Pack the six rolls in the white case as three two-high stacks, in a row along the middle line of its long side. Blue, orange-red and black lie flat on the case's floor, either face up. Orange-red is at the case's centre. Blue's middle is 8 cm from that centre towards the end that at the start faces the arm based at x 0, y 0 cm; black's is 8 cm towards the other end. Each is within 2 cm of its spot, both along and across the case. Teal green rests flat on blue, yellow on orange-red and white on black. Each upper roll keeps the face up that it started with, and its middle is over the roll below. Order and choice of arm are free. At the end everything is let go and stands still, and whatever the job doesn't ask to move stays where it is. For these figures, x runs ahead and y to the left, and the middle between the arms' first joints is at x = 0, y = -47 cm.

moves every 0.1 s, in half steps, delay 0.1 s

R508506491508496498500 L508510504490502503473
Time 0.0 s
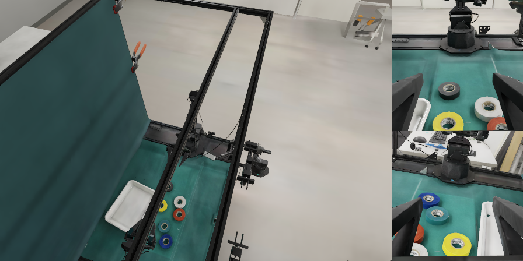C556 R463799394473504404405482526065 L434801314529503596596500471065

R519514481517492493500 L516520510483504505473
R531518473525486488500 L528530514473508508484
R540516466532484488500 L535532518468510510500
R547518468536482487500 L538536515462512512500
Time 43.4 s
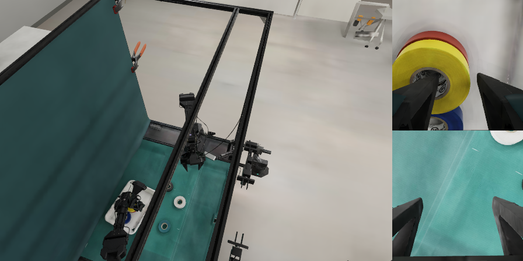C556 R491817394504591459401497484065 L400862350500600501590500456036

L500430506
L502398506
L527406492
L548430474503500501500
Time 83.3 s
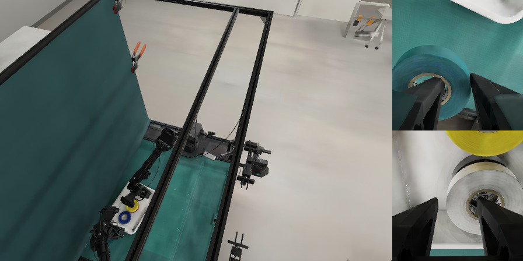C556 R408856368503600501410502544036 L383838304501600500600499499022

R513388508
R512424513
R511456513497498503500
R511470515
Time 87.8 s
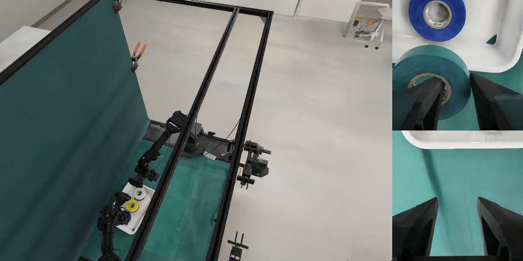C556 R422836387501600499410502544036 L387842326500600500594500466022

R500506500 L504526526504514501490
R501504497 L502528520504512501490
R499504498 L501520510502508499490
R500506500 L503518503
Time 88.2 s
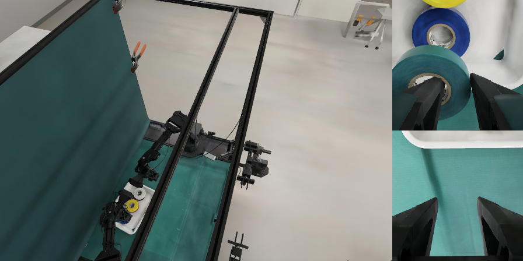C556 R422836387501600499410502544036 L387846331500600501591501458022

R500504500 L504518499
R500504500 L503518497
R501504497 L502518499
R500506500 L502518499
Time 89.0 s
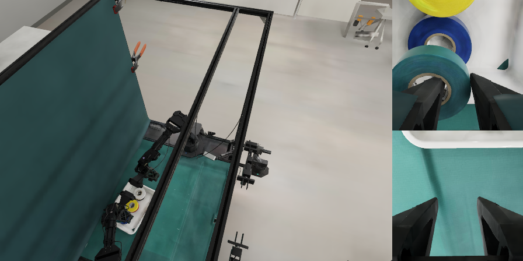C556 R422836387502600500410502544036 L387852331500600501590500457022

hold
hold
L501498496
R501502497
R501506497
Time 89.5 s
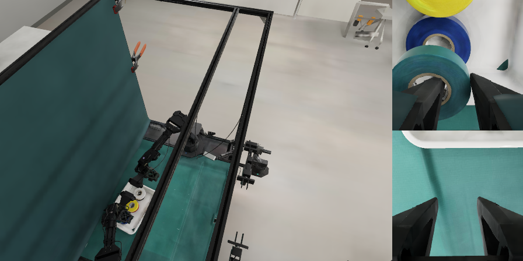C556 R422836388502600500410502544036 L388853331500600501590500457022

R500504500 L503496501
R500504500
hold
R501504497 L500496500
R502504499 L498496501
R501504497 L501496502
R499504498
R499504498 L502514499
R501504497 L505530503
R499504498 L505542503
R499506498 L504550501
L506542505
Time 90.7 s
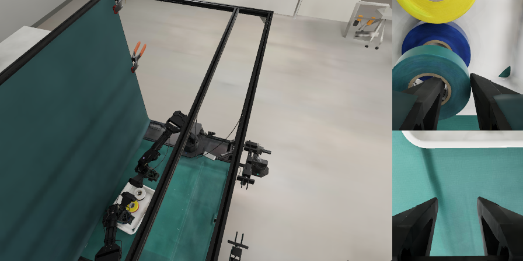C556 R422836388502600500410502544036 L388858331500600501590500456022

R500504500 L506534506
L505524509
R500504500 L506518505
L504510505
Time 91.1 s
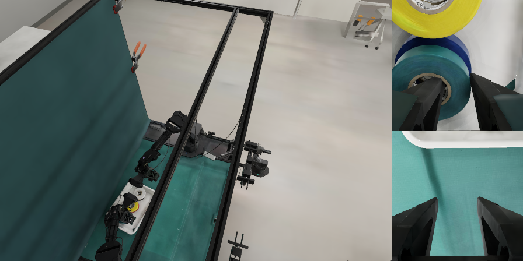C556 R422836388502600500410502544036 L389863332500600501590500456022

R501504497 L503506503
R499504498 L502502499500498500514
R500504500 L502502499500498500512
R500504500 L502502499500498500510
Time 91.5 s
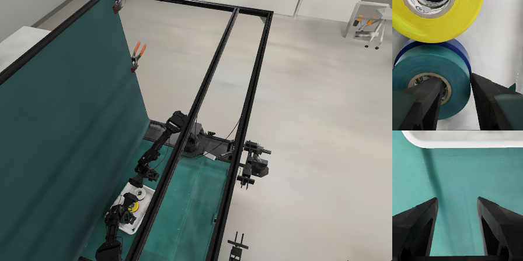C556 R422836388502600500410502544036 L389864333500600502590500456028

R501504497
R501504497 L501482504503498501500
L500464506
L500428506
L499400509
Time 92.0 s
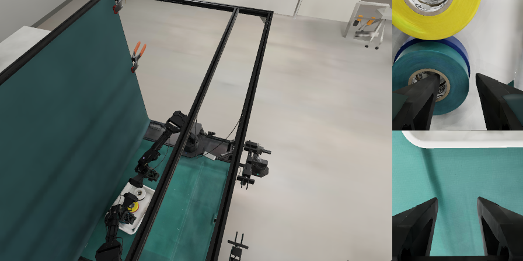C556 R422836388502600500410502544036 L389862332500600501590500456033

R500504500 L499374503
L501364497502498499500
R499504498 L498390480
R500504500 L497422463
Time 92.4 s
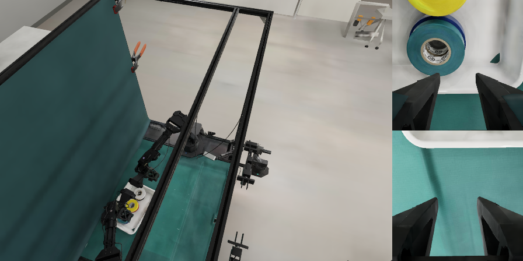C556 R422836388502600500410502544036 L390843331501600501590500456033

L495458472
L493482483
L496494493
R499504498 L496498495
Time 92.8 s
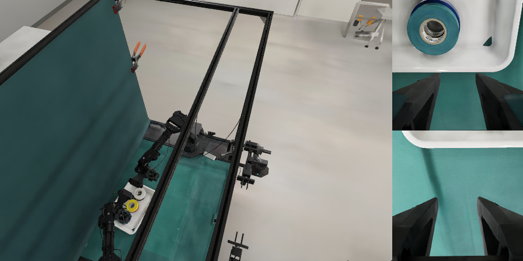C556 R422836388502600500410502544036 L389836328500600502590500456033

R500504500 L497496497
L494496495
L495496497
L495496497
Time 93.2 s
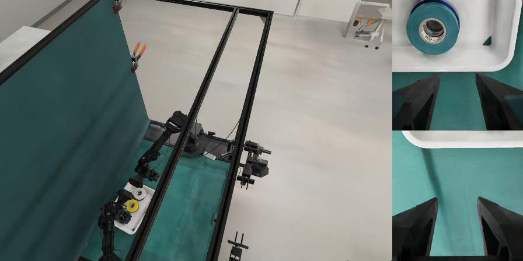C556 R422836388502600500410502544036 L390836328500600502590500456033

L497496497
R502504499 L495496497
L495496497
L495496497
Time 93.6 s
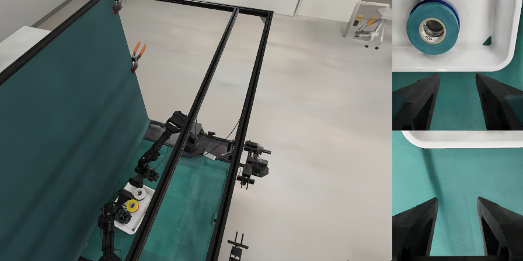C556 R422836388502600500410502544036 L389836328500600502590500456033

L495496497
L497496497
L495496497
L497496497
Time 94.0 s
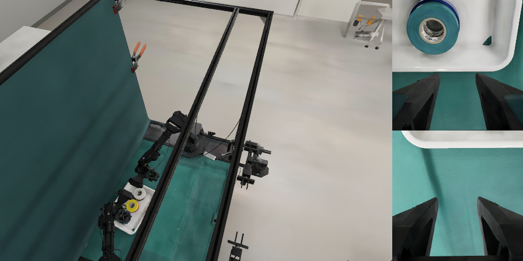C556 R422836388502600500410502544036 L389836328500600502590500456033

L495496497
L495496497
L495498497
L497496497
L497496499
L497498497
L495496497
L495496497
done
